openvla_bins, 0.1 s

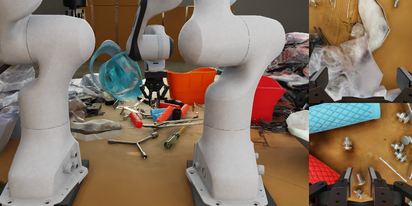R -1 0 1312, -1 95 30, -100 2 -8, 20. L -258 -209 995, -1 95 31, -3 31 -95, 85. Camera 408, 0 -96 -29

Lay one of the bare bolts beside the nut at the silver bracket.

128 128 128 128 128 128 61 128 128 128 128 128 128 255
